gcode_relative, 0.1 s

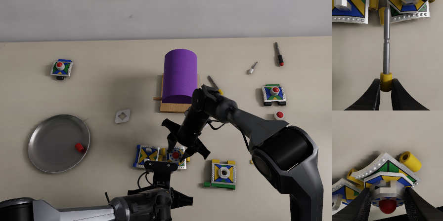R 253 -12 49, -38 33 -87, -64 -77 -2, 39. L 127 34 74, 24 0 -97, -10 -99 -2, 12. Camera 10 -1 872, 43 3 -90, 1 -100 -3

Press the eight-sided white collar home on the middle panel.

T1 G91 G1 X0.3 Y0.2 Z0.0 A0.0 B0.0 C0.0 S0.0
T2 G91 G1 X0.0 Y0.0 Z0.0 A0.0 B0.0 C0.0 S0.0
